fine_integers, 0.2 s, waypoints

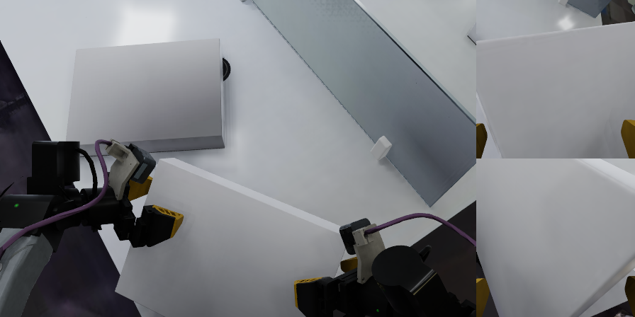R 160 -64 180, 29 69 -67, 46 -71 -53, 93. L 247 205 180, 33 -75 -58, -63 -63 46, 93. Camera 57 0 901, 36 12 -93, 14 -99 -8
15986,-6384,18021,-23365,-4503,-5897,9300,24725,20512,18049,22057,-6383,7625,9300

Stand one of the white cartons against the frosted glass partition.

16189,-5217,21798,-22400,-4605,-6574,9300,23664,18851,21295,20634,-6875,7806,9300
